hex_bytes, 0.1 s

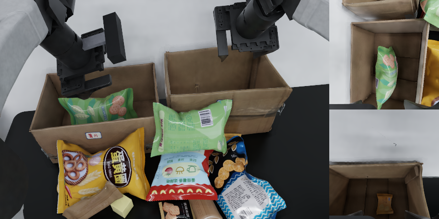R 156 389 526, -5 75 66, 100 -1 9, 74. L -204 399 470, 22 89 40, 16 37 -91, 74. Camera 623, -3 73 68, 100 4 0

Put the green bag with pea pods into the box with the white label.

8018058038008008000128007FA801800800800001
